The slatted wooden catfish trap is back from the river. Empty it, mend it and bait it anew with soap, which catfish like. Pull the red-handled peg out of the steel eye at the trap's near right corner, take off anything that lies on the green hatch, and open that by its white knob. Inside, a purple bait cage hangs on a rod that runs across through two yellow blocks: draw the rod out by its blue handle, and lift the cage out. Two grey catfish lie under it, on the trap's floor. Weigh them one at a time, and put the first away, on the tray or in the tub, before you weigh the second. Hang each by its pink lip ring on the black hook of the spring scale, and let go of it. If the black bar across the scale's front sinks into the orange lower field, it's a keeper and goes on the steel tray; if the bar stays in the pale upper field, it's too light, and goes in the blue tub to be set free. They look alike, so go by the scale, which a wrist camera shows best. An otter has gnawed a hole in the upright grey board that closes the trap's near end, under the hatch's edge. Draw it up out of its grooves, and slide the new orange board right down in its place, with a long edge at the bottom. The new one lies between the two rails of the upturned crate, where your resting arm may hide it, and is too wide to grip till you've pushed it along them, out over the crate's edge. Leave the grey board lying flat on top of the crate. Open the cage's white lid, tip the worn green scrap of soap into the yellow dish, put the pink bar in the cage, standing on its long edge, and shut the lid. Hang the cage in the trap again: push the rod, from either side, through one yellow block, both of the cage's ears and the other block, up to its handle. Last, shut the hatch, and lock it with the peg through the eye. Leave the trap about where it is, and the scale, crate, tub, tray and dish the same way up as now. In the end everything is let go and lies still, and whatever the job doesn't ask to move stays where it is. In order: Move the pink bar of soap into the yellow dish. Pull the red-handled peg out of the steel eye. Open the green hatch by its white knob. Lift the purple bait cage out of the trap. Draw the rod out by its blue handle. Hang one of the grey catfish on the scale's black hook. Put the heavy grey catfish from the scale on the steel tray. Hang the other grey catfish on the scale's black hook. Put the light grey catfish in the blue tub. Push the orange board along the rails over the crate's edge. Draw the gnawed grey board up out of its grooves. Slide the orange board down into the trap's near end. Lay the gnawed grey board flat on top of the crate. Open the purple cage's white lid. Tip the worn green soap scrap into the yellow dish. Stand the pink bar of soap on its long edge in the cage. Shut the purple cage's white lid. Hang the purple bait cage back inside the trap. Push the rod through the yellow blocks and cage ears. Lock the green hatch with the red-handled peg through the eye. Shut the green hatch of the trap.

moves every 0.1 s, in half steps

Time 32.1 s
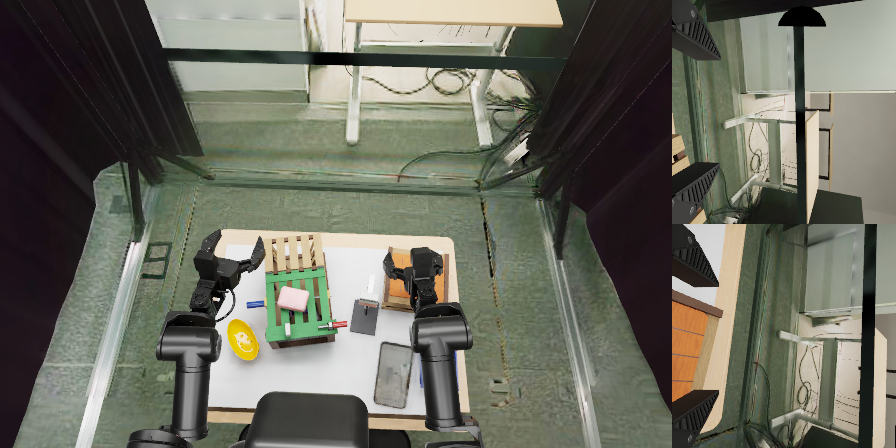C562 R552792382492557582599499510108e560754245 L436764386519528594598499481108e419759241

R502476484493492497500 L508496484489500502500
R505452465486486492500 L516494470477500504500
R510430469487484490500 L523478468479502505500e473494520
R506432468486484492500e562476533 L523476468479502505500e471492530
R507432466487484490500e565470538 L521482467477502508500
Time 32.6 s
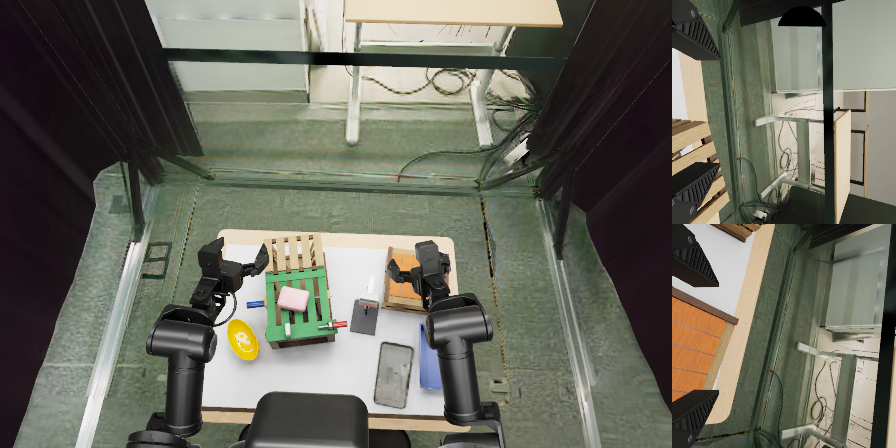C562 R553783374486567573598497521108e568752248 L439765379517546587598499481108e416758244

R509436465487484489500 L524480471479502505500
R502438462487482490500 L524480471479500505495
R501440458484482492500 L525482469476500506495
R503444458486484492500 L528480472479502505500e447470570
R515444444481484488500e632388541 L521484474479500505500
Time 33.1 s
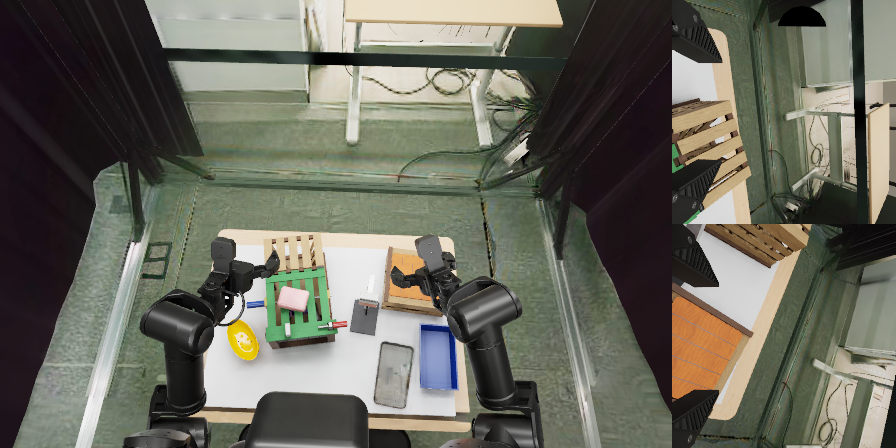C562 R551772364481577561593494536108e584742257 L448762371517563576598499479104e418756257

R519434430477482487500e630370540 L510494463469498507500e415450576
R515432422475480486500e614366538 L512490453465498508500e433448584
R515430416473480485500e598366534 L515488446458498509500e424436586
R518432415473480485500e583368530 L518488438451498509500e377404590
R516446431479484488500e562386518 L510494440451496511500e368390582
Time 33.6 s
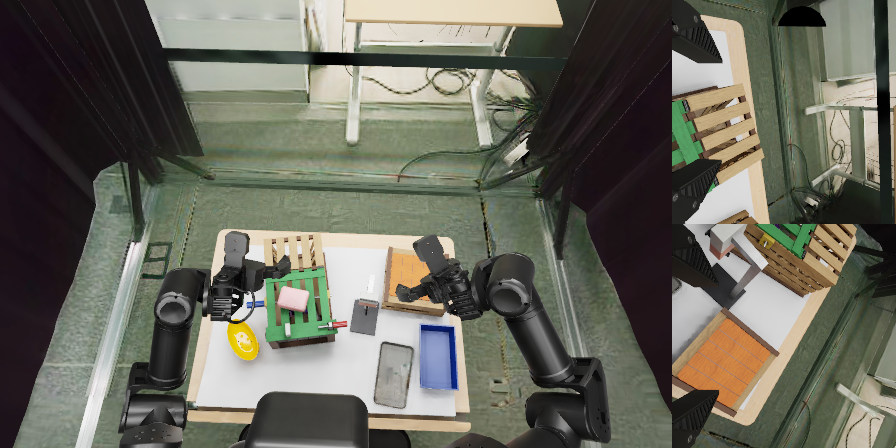C562 R551760349479587544586495551108e604719265 L455760366516572567598498478104e406749268

R512458442484486487500e544402513 L506514429442494516500e358356591
R500470440483484489500 L507530426439494519500e380338595
R499482465490490492500 L493530452459494518500e427380562
R497488469492490493500 L503522465468498516500e472406556
R486490452486488492500e512446509 L529512460466500510500
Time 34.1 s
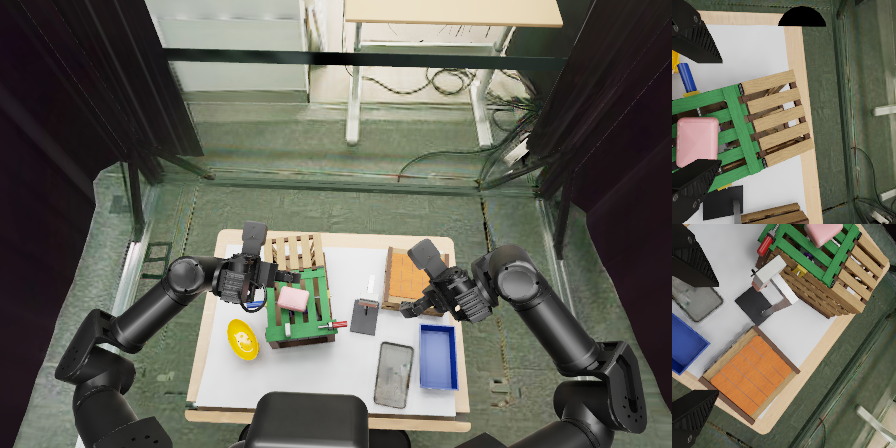C562 R550753334482594529579497562108e611701268 L461763352508594532598498480104e386720286

R493492469491492495500e511450504 L519504479480500507500
R497492475495492496500 L515504484482500508500e508448535
R491494467491492495500 L523508474476500506500e515442540
R489494468491492495500 L521506480480502507500
R493496484495494496500 L508506490490500505500
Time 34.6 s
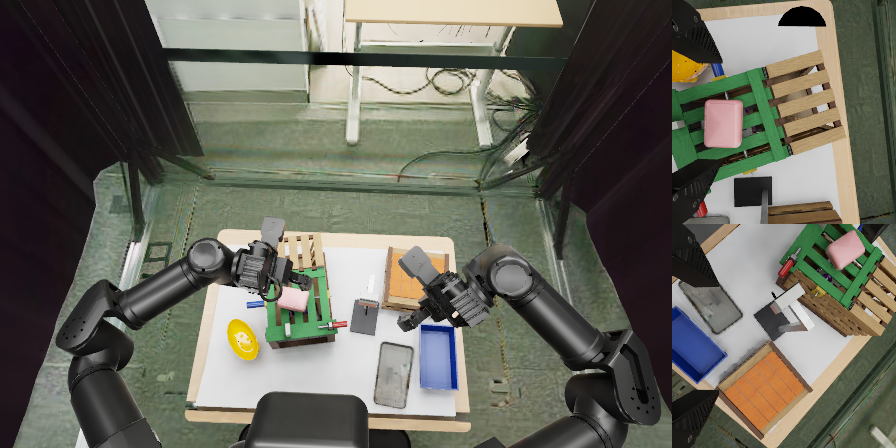C562 R548751326484596521574498567108e612693270 L467765346504599515598499480104e389708296

R494498487496496499500e503476503 L507508494490500503500
R494498483496496499500e504474501 L507512492488500504500e512466520
R499494485497496497500 L509512493490500505500e513462522
R495496485497496497500 L503510497492500505500
R496498488497496497500 L507510494490500503500
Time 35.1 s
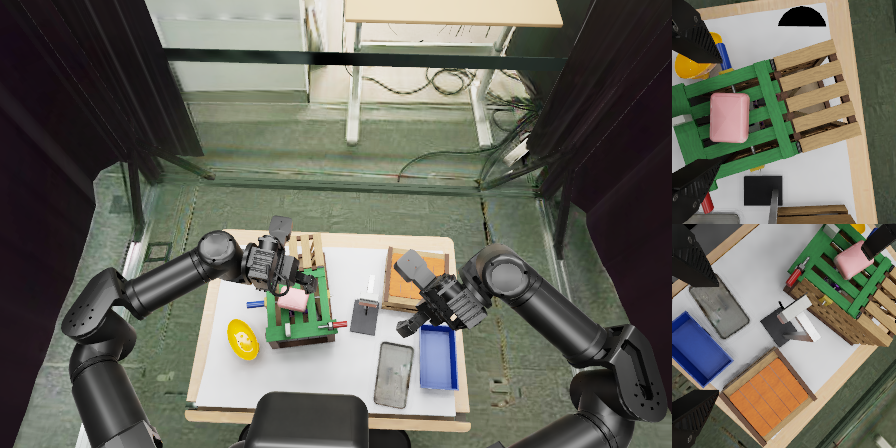C562 R547751323485597517572499569108e612689270 L469767344501600506598500480104e392703300

R494498487496496499500 L507510494490500503500
R495498485496496499500 L507510494490500503500e511468515
R497500490e502480501 L505506498e506458513
R498500495e503482499 L496500505
R504498501
